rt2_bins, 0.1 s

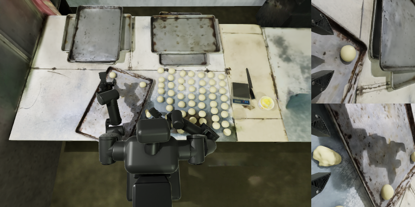R 299 23 59, 49 47 -73, 69 -72 0, 72. L 567 358 111, 72 9 -68, 11 -99 0, 72. Camera -33 -8 1274, 33 -1 -95, 0 -100 1

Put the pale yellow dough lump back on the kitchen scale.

0 131 131 118 128 128 128 99 128 128 128 128 128 128 84
